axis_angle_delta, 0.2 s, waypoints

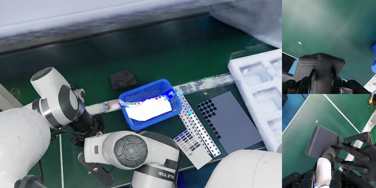R 289 186 218, 35 19 -92, 77 51 39, 28. L 337 221 150, -38 -24 -89, 53 -85 0, 37. Camera 37 141 1045, 44 -13 -89, -29 -96 0

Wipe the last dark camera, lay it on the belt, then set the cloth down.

right position: 0.5 -0.3 -0.3; rotation: 0.74 0.67 -0.06 0.6; gripper: 0.0
left gripper: 0.0
